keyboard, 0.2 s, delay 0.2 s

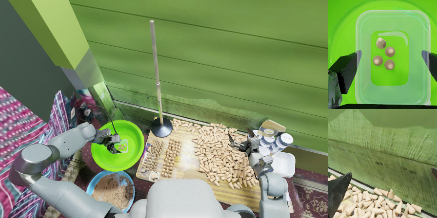R 361 934 406, -25 25 94, 96 -3 26, 101. L -293 1190 410, 41 91 5, 11 1 -99, 77. Camera 1176, -1 87 50, 100 2 0

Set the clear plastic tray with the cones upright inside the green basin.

L> d1 r1 w1 x6
